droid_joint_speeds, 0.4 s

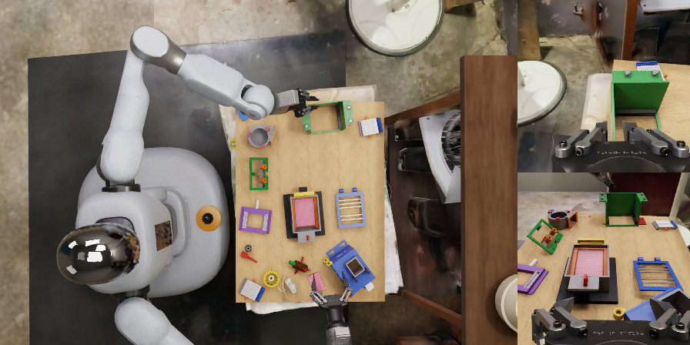R joints 15 41 -66 52 59 11 -78, 576 -212 162, 2 84 -54, 100 -2 0, 92. L joints 1 -19 46 -102 -105 27 -37, 613 350 130, 70 0 -71, 1 -100 1, 19. Camera 343 132 1992, 2 1 -100, 99 -12 2

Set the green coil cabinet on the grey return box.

[0.00, 0.00, -0.01, 0.00, 0.00, 0.00, 0.00, 0.09, 0.00, 0.00, 0.00, 0.01, 0.01, 0.00, 0.01, 0.80]
